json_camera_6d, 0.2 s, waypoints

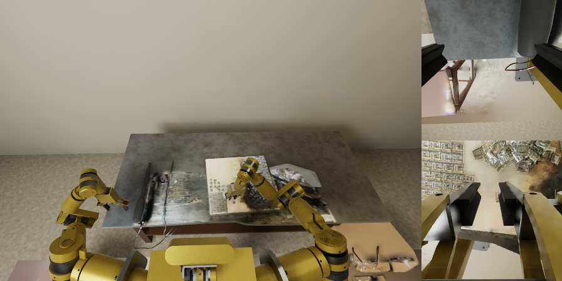R 130 352 1245, -5 50 86, 98 -14 14, 22. L -522 389 1146, -1 65 76, 100 1 0, 91. Camera 1255, 1 -65 -76
{"right": {"position": [0.130, 0.352, 1.245], "rotation": [-0.193, -0.854, 0.483, 0.980, -0.140, 0.143], "gripper": 0.022}, "left": {"position": [-0.522, 0.389, 1.146], "rotation": [0.010, -0.757, 0.653, 1.000, 0.012, -0.002], "gripper": 0.091}}

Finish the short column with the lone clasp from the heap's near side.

{"right": {"position": [0.144, 0.363, 1.262], "rotation": [-0.200, -0.856, 0.476, 0.978, -0.149, 0.144], "gripper": 0.024}, "left": {"position": [-0.522, 0.389, 1.146], "rotation": [0.010, -0.757, 0.653, 1.000, 0.011, -0.002], "gripper": 0.091}}
